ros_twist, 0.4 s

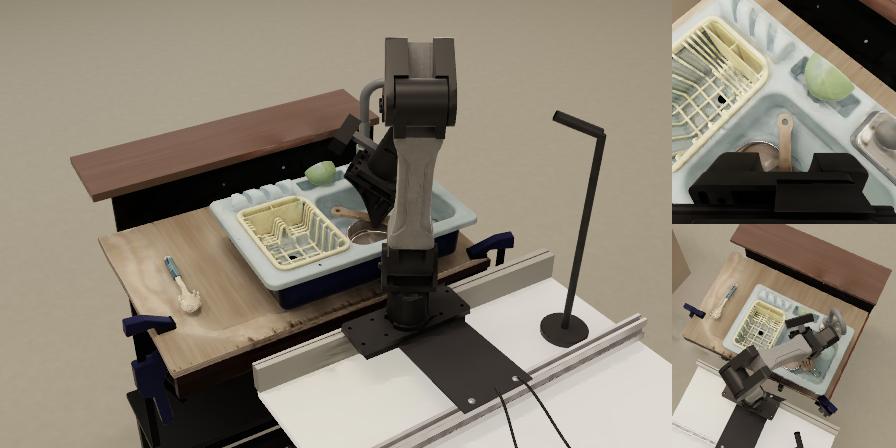R 228 -91 57, 33 33 -89, 69 -73 -2, 18. Camera -832 593 911, 72 -40 -57, -49 -87 0

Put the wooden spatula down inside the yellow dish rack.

twist: {linear: {x: -0.007, y: 0.007, z: 0.041}, angular: {x: 0.00, y: 0.01, z: 0.00}}
gripper: {position: 0.000}
